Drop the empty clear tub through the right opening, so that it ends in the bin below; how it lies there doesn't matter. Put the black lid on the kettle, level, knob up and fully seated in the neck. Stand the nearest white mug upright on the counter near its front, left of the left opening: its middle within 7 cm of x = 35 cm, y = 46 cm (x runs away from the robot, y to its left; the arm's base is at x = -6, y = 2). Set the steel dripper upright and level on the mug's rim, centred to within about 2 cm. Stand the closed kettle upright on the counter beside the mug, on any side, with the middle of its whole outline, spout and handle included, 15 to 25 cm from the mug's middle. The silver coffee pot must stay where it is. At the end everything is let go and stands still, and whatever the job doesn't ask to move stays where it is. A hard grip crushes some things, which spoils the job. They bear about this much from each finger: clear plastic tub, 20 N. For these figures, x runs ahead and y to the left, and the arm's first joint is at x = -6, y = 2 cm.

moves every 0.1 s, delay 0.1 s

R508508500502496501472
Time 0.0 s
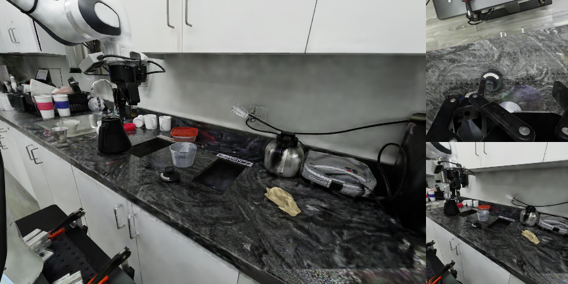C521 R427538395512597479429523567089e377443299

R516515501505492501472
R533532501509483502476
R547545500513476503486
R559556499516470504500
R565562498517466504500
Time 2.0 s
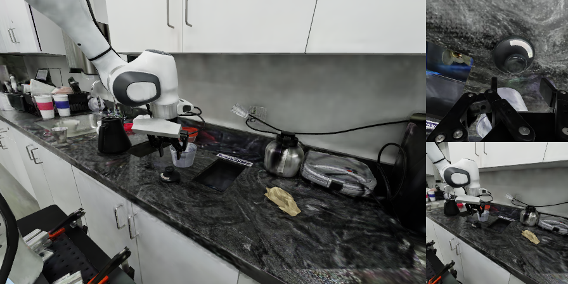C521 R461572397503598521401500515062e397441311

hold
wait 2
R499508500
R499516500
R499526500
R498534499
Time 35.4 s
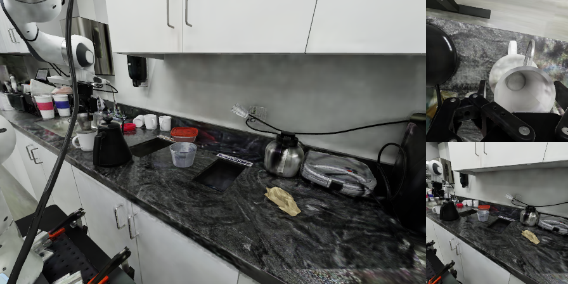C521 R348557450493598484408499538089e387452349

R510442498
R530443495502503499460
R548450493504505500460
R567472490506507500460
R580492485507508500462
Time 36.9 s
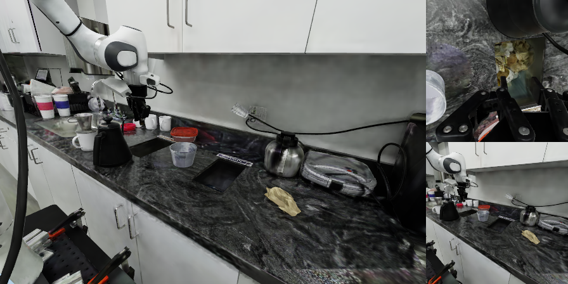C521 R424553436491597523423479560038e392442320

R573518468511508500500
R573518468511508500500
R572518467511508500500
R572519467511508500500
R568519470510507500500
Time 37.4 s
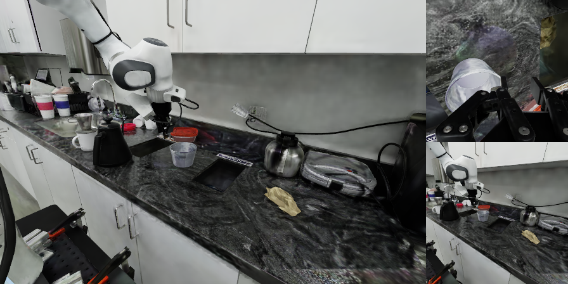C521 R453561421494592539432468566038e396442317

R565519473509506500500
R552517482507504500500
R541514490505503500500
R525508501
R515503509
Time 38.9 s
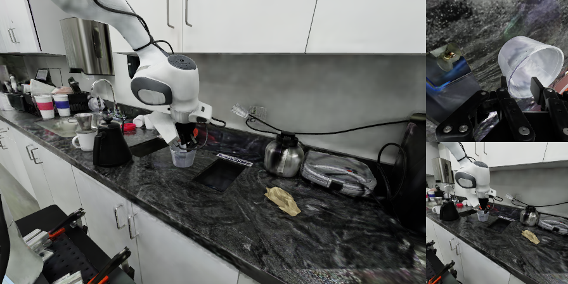C521 R473567413497588548436461567038e402443322

R498497499
R498497498
R499497498
R499497498
R499497498
R499498498
R499499498
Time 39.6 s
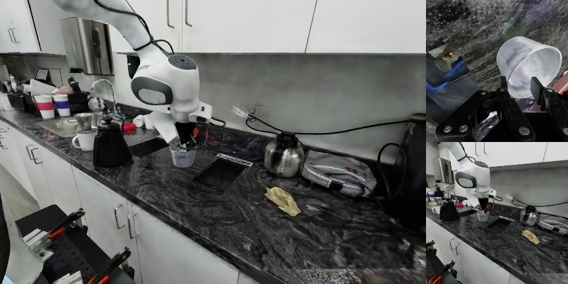C521 R473566413496588548436461566038e402443322

R499500497
R499501497
R499501497
R499501498
hold
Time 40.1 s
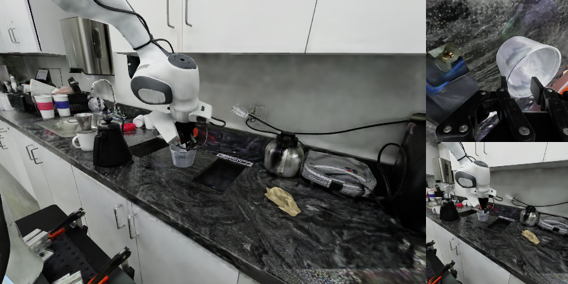C521 R473566413496588548437461567038e402443322

hold
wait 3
R506508506
R511515512
R516526519
R522535525
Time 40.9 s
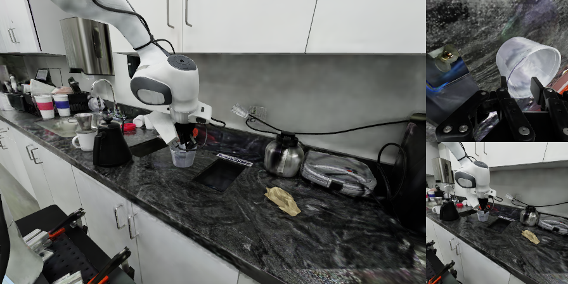C521 R473568413496587549437459566038e403444324

R521540526
R518542526
R513534521
R511525516
R510515512499500498471
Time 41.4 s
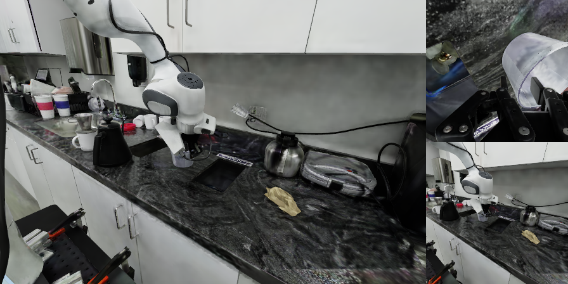C521 R477579418495587549437459566036e408447334

R509509510499500498471
R508506508499500498474
R507506507499500498484
R506507507499500498495
R506507506
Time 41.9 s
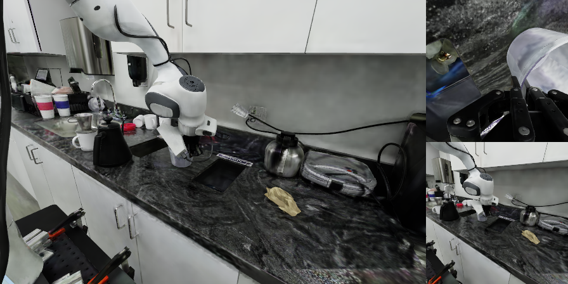C521 R477579419495587549437459566008e410448336

R508499504
R510489501
R528485490
R545483479
R565486466
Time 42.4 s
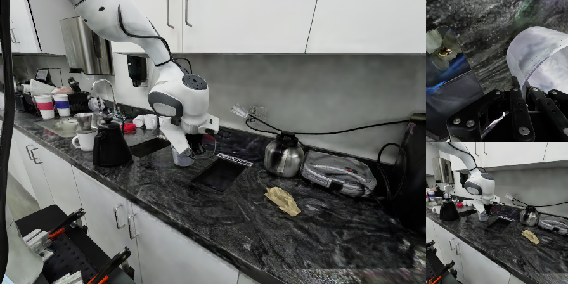C521 R484577419498588548435462566009e412449337

R577490459
R581496457
R580501460
R563504470499498502500
R548505480498498502500
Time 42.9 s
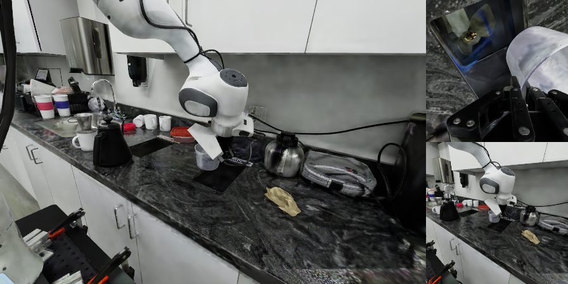C521 R514574402499587549437461567009e420452336

R527504491498497502500
R512503498498497501500
R503501501499497501500
hold
R498498499
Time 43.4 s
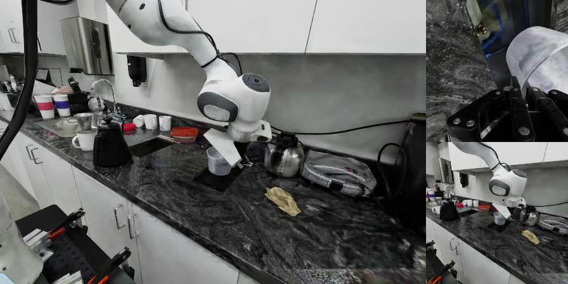C521 R519575401499587549437461567009e425455338

R497497499
R498497498
R499498497
R500499497
R500499498
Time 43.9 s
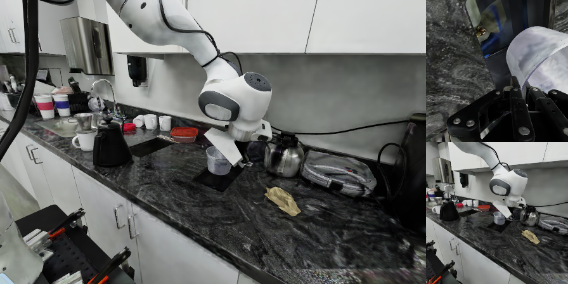C521 R519575401497587548436461566009e426455338

hold
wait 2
R499512501
R499524501
R499534501
R500541502
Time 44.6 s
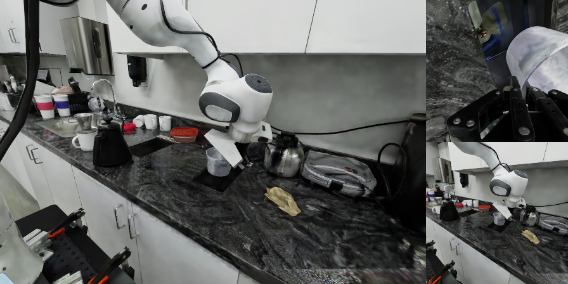C521 R518578400495588548436461566009e427456339

R503532502500501499536
R506520502500501498536
R508509503501501497532
R508503504502501496522
R507502504502501496513
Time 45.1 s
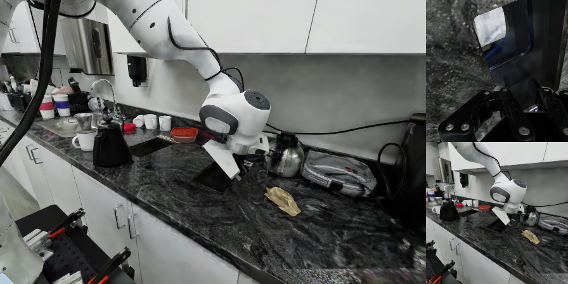C521 R517585400493588547437460567041e429459342

R506503503502501496500
R504492502500501497500
R500481502499500497500
R483471509489495493540
R465464515479490488540
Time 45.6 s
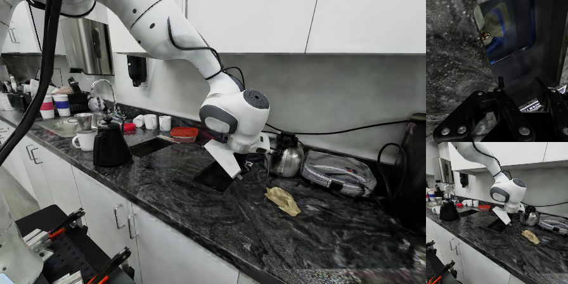C521 R519583401497589546434463566047e427458342

R455467520476490487540
R450473520478491488532
R462485508486495492522
R478493494492499496513
R491498485496501498500
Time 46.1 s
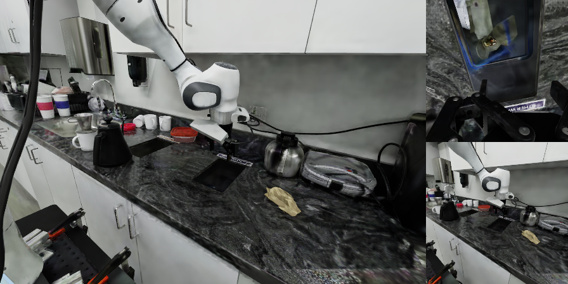C521 R507575412505597524423488563089e417453342

R496499483498502499500
R496498487
R493497491
R493496494
R494496497
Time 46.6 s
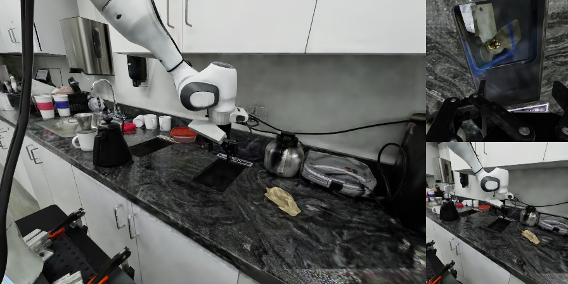C521 R507575407506597523424490564089e416452341

R496498499
hold
hold
R502502501
R502501501
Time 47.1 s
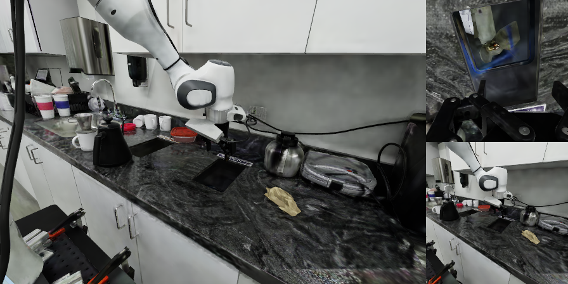C521 R505574407506597523424490564089e415451340

R502501501
R502501501
R502501501
R502501501
R502501501
R502501501
R502501501
R502501501
R502501501
R502501501
R502501501
R502501501
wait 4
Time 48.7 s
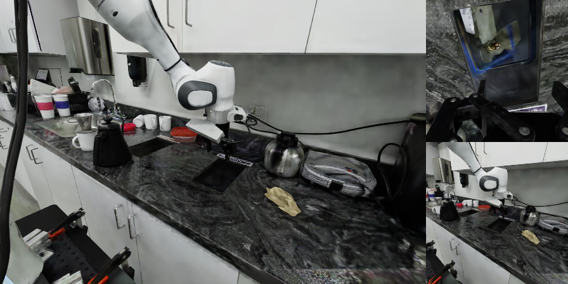C521 R506574407506597522424490564089e415452340

done
